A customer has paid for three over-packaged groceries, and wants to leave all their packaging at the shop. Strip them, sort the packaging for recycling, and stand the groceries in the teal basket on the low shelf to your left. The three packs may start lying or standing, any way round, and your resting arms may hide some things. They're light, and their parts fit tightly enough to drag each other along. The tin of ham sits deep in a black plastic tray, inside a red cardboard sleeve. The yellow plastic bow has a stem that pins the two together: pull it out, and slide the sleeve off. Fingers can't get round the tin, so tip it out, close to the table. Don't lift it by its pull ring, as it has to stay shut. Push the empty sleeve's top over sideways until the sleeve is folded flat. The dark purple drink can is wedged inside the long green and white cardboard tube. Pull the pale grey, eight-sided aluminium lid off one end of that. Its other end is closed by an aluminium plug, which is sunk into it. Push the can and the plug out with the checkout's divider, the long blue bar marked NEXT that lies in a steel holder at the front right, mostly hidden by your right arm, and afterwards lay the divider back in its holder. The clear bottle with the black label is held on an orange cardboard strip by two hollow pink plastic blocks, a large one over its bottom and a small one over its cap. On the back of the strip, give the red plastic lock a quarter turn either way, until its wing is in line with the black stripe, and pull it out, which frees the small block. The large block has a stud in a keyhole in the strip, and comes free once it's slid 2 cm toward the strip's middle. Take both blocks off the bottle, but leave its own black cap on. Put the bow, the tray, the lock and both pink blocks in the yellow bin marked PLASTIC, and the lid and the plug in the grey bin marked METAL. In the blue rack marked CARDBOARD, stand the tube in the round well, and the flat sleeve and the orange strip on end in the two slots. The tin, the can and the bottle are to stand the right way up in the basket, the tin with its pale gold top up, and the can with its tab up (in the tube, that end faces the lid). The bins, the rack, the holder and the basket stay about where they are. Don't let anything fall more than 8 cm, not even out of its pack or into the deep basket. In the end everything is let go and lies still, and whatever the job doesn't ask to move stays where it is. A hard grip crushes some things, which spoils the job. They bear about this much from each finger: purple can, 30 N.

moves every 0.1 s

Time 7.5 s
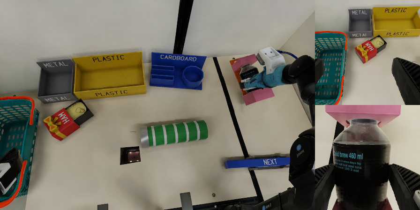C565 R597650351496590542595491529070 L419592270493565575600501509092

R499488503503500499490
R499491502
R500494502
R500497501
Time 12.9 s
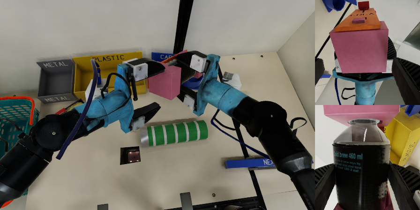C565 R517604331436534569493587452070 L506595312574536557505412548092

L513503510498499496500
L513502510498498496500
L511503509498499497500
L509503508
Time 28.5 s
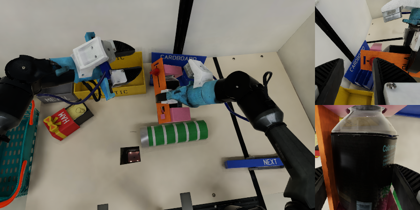C565 R513632321442578525581552526075 L489597335580539546531539413037

R508482508517490495490 L510526497505511510500
R507485508512495497490 L509527495500508507500
R506487508509498498490 L508526493497507506500
R506488509507500499490 L506525492496506505500
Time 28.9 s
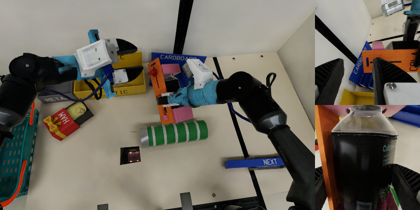C565 R513631321442577526580548537075 L491597336580539546526545415037

R506489509506501499490 L505525492496506505500
R506489509506502500490 L505526492495506505500
R506489509506502500490 L505526492495506505500
R506489509506502500490 L505526492495505505500
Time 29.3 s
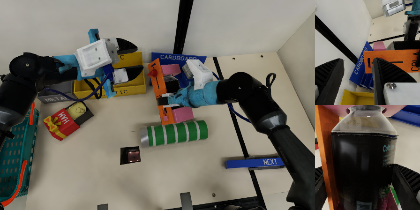C565 R514631321442577526580547537075 L491597336580539546526546415037

R505488510506502500490 L504526491495505505500
R505487510506502500490 L504526491495506505500
R505487510506502500490 L504526491495505505500
R505487510506502500490 L504525491495505505500
R505487510506502500490 L504526491495505505500
R505487510506502500490 L504526491495505505500
R505489510506502500490 L504526491495506505500
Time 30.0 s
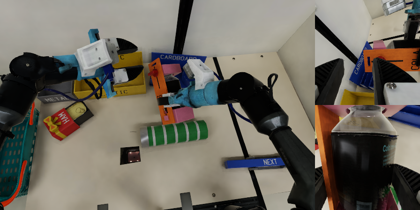C565 R514630321442577527580547537075 L491597336580539546526546415037

R503491509505501500490 L504526491495506505500
R502493508504501500490 L504526491495505505500
R501495506 L504525491495505505500
R501496505 L504526491495505505500
R501496505 L504526491495505505500
R501496505 L504526491495505505500
R501496505 L504526491495505505500
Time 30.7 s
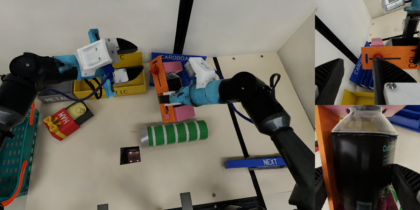C565 R515629322443577529580546538075 L491597336580539545526546415037

R501496505 L504526491495505505500
R501496504 L504523492495505504500
R501497503 L503518493496504503500
R500498501 L502510495498503502500
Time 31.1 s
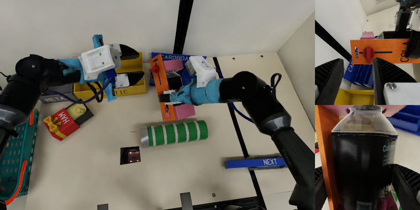C565 R515628323443576531581545538075 L491602335580543542522543413037

L501505496
L501504497
L501504498
L507512498498501501500
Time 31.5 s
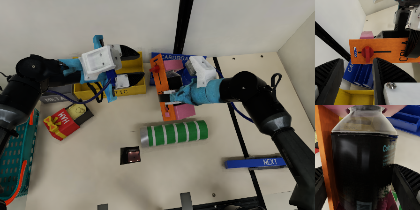C565 R515628323443576531581545538075 L492602334580543541522543413037

L513520499497501500500
L520523503497500500500
L523522509497499500500
L522516512497498499500
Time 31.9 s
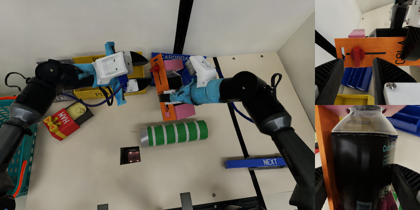C565 R515628323443576531581545538075 L497609335580545539520541411037

L520511512497498499500
L512504509
L506500506
L501499504500499500463
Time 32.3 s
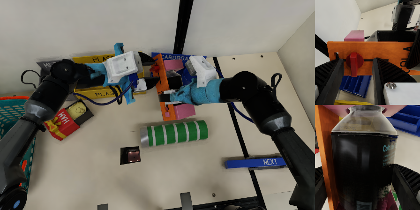C565 R515628323443576531581545538075 L502612337580545539522539410029

L500499503501499500463
L499499502501499500478
L500501500500500500493
L501501499500500500493
L501501499500500500493
L501501499494497497493
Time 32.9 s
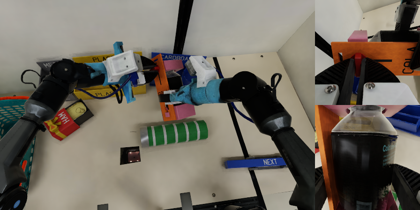C565 R515628323443576531581545538075 L502612338580545540523539411007

L501501499488494494493
L501500499479489489493
L501500499473486486493
L501500499469484484493
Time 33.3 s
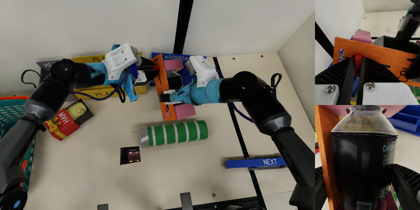C565 R515628323443576531581545538075 L502612338580545540537516408007

L501500499468484483493
L501500499468483483493
L501500499468483483493
L500500499467483483493
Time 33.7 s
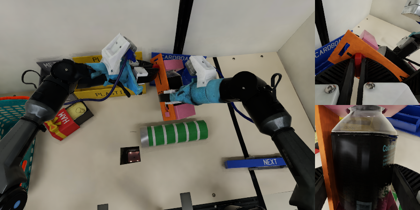C565 R515628323443576531581545538075 L502612338580544540553477419007

L500499499468483483493
L500499499468483484493
L500499500468483484493
L500499500469483484493
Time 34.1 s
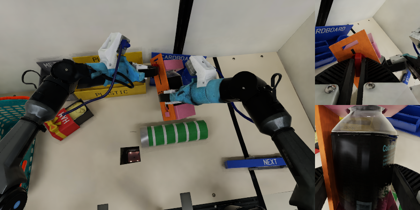C565 R515628323443576531581545538075 L503612337581544540559441445007

L500499500470484485493
L500499500474486487493
L499499500478488489493
L491495496487493493493
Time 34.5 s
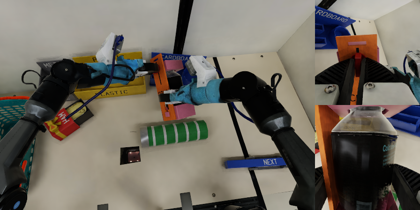C565 R515628323443576531581545538075 L503611337581543540555421475007

L483491492494496497493
L478488488
R502501501 L476485488
R505502503498503500490 L481487492
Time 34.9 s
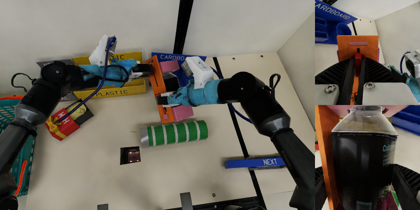C565 R512627321441575529578545543075 L499610334580544540555419479007

R508503506498505500490 L486490496
R511504508498506499490 L489491499
R511505509498506499490 L489492500
R511505509498506499490 L489492500
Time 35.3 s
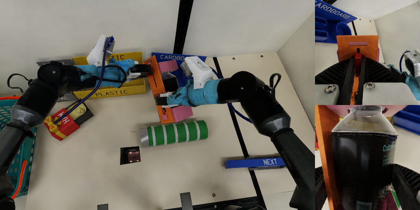C565 R512626321440575528578545544075 L498609333580544540554419480007

R511506509498507499490 L490492500
R512506509498507499490 L490493500
R512507509498507499490 L490493500
R512507509498507499490 L490493500
R512507509498507499490 L490493500
R512507509498507499490 L490493500
R512507509498507499490 L491494500
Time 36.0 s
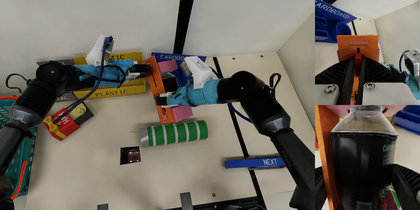C565 R512626321441575529578545543075 L497608333581544540554419480007

R512507510498507499490 L492494501
R507506506499503499490 L496498501
R498506497 L502502499
R494505493499496499490 L505502498
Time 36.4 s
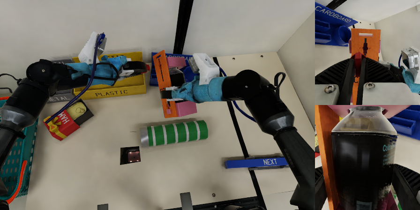C565 R516627325444575534582545536075 L494607334580543542554419480007

R494505493499496499490 L505502498
R494505493499496499490 L505502498
R494505493499496499490 L505502497
R494505493499496499490 L505502497
R493504493499496499490 L505502498
R494504493499496499490 L505502498
R495504494499496500490 L505502498
R496504495499497500490 L505502498
R496504495499497500490 L505502498
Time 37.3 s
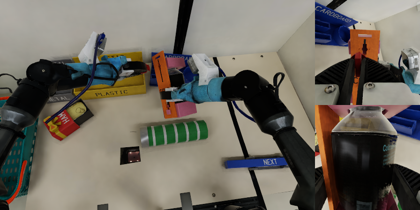C565 R516627325444576533582545537075 L494607334580543542555419480007

R496503494499497500490 L505502498
R496503495499497500490 L505502498
R495502495 L505502498
R495502495 L504502498
R495502495 L503502499
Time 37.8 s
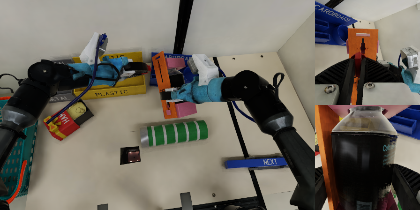C565 R516627325444576533582545537075 L495607333580543541554419479007

R496502495 L501502500
R496502495 L501501500
R495502495
R495502495 L489502511504499505493
R495502495 L478503521507497509493
R496502495 L465519537509495515493
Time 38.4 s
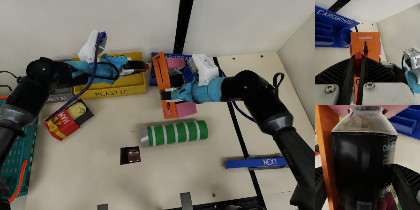C565 R516627325444576533582545537075 L492607336577546544559423476007

R495502495 L456536549508493520493
R495502495 L453552555508493524493
R495502495 L454559557508494526493
R496502495 L453558556509496527493
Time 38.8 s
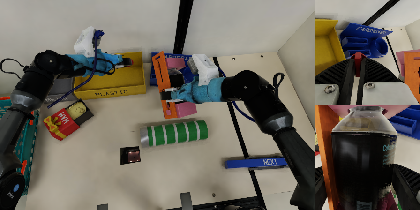C565 R516627325444576533582545537075 L478624352561560551578443474007

R496502495 L452555556510497528493
R496502496 L453545549510498527493
R496502496 L454537544510498524493
R497502496 L463527533508498517493
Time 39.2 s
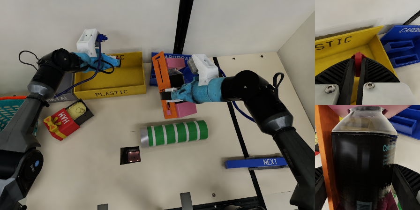C565 R516628325444576533582545537075 L465640365543571556590470470007

R497502496 L471521525507497511493
R497502496 L482526516505497505493
R496502495 L489533512504498502493
R496502495 L494542508
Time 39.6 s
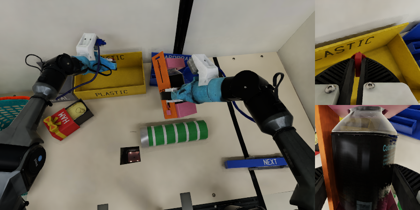C565 R516628325444576533582544537075 L459649370537571560593478469007

R496501496 L496547506
R496501496 L496541505
R497501496 L496534505
R496501496 L496519505
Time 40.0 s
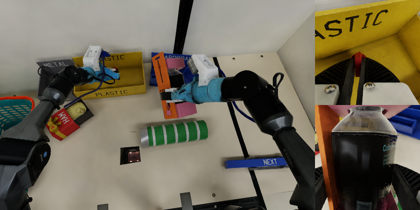C565 R516628325444576533582544537075 L459662369537571559592478469007

R496501496 L495508505
R497501496 L495501505
R497501496 L495500505
R496501496 L495500504
R496501496 L495500504
R496501496 L496500504
R496501496 L496500504
R497501496 L495500504
R497501496 L495500504
R496501496 L495500504
R496501496 L495500504
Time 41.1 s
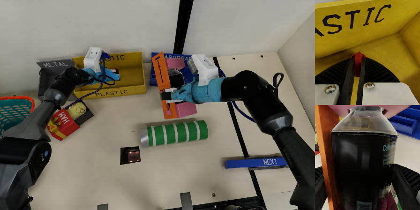C565 R516628325444576533582544537075 L460663370537571560592478469007

R496501496 L496500504
R497501496 L497501504
R497501496 L498501502
R496501496 L498501502
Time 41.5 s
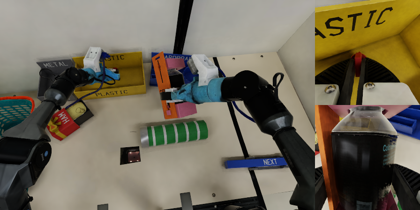C565 R516628325444576533582544537075 L459663370537571560593478469007

R496501496 L498501502
R496501496 L498501502
R496501496 L498501501
R496501496 L498501502
R497501496 L498501501
R498501497
R499501498
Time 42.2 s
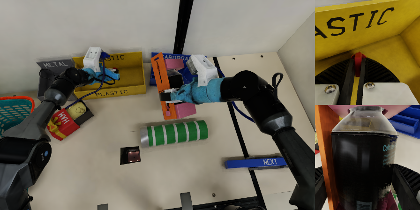C565 R516628324443576532581545538075 L459663370537570561593478470007

R499501498
R499500498
L499501501499499501518
L500501500499500501518
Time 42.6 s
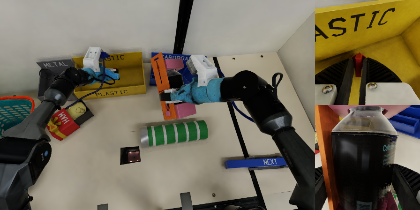C565 R516628324443576532581545538075 L459663371536570561593478470016

L500501500500500500513
hold
hold
hold
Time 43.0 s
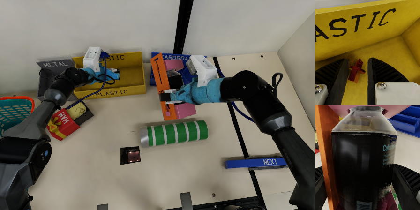C565 R515628324443576531581545538075 L459663371537570561593478470024

hold
L495493490
L490485481
L483471469
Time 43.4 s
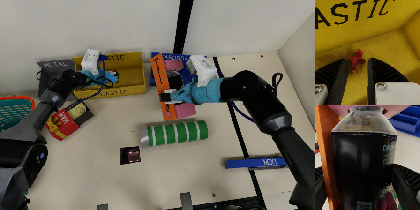C565 R515628324443576531581545538075 L457663366537572559593477470024

L479458463501500500500
R499500498505496499490 L475453471507502509500
R498499497510492497490 L473454480512505517500
R498498496513489496490 L473463488516509527509
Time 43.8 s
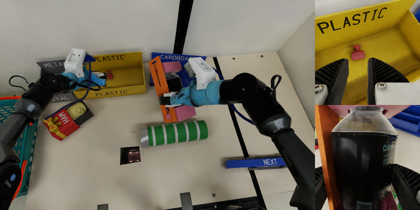C565 R515629322442576530579542544075 L448648357531570564594489467026

R499494498515489496490 L474470494518511533509
R500493500516490497490 L477472498519512535513
R501493501515491497490 L482471499519514535509
R501494501515492497490 L488466500520515535513
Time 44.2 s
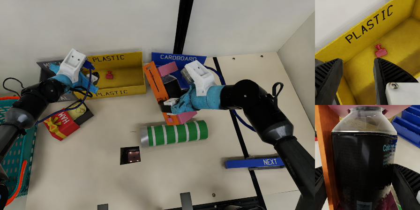C565 R514629320441573533574532560075 L440640356515565575584531456042

R501494501514492497490 L491462501521515535509
R501494501514493496490 L497462498520516533513
R501495501514493496490 L502464494518517532509
R502495501514493496490 L509455496522517531512
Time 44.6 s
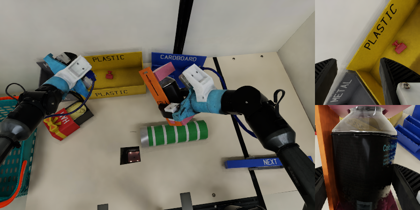C565 R514628319440571537568521570075 L438630355508553585557567453058

R502496500514493496490 L516444499527518530508
R503496500514493495490 L523442495528519529512
R503496500514493495490 L527445489527520529509
R503497500513493495490 L533452482525521528513
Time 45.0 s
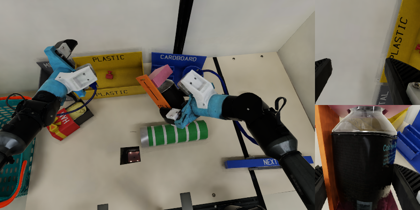C565 R514628318440569540561508578075 L444614354515530594521592467073

R503497500513494495490 L538457477524522528509
R504498500513494494490 L543463471523523528513
R504498499514493494490 L546467466522524528509
R505499499514493494490 L549475460521525528508
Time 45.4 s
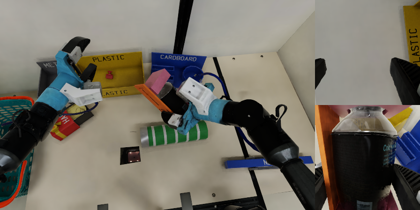C565 R515629317440568543554495584075 L456603345532515594485598490088

R505499499514493494490 L551481455520526527500
R505500498513493493490 L553491449519528527500
R505500498513493493490 L553498445518528526500
R504501497512493493490 L553507441516529525500
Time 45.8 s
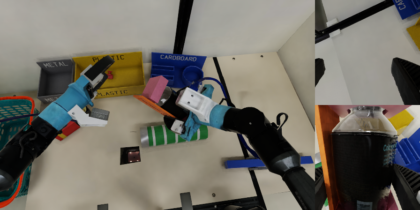C565 R516630315441566545544480587075 L472601329556510582458589518091

R504502496512493493490 L552514438515530525500
R503500497511494494490 L547520442512528521500
R503499499511495495490 L541523447510526519500
R502495502510497497490 L531521461507519514500
